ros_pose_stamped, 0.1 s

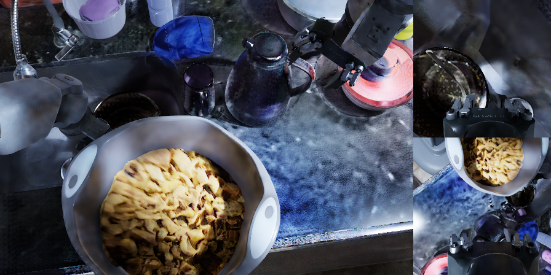R 440 -221 535, 15 20 -97, 61 75 25, 64. L 551 184 73, 4 -11 -99, -76 64 -10, 42. Camera 81 -11 1168, 40 -5 -92, -13 -99 0
right_pose: {position: {x: 0.4399, y: -0.2206, z: 0.5347}, orientation: {x: 0.331, y: 0.935, z: 0.121, w: 0.036}}
right_gripper: {position: 0.0641}
left_pose: {position: {x: 0.5509, y: 0.1838, z: 0.0735}, orientation: {x: 0.419, y: -0.906, z: 0.059, w: 0.008}}
left_gripper: {position: 0.0424}

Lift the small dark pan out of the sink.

right_pose: {position: {x: 0.4398, y: -0.2208, z: 0.5345}, orientation: {x: 0.330, y: 0.935, z: 0.122, w: 0.037}}
right_gripper: {position: 0.0637}
left_pose: {position: {x: 0.5512, y: 0.1821, z: 0.0660}, orientation: {x: 0.419, y: -0.906, z: 0.061, w: 0.009}}
left_gripper: {position: 0.0421}
